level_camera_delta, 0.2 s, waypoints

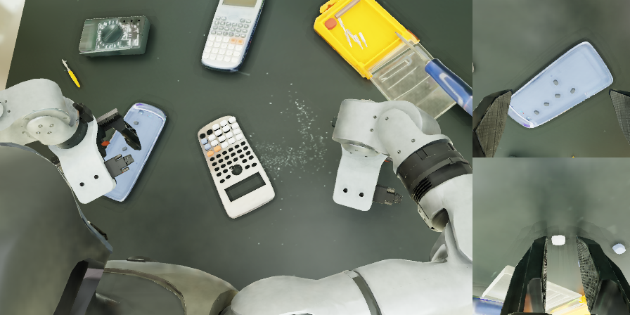R 21 690 255, 7 97 21, -94 -1 34, 21. L -345 613 239, 0 100 -1, -91 -1 -41, 79. Camera 702, -24 91 34, 97 25 0

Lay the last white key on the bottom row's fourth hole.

R502500498499499499482 L500499500500500500501
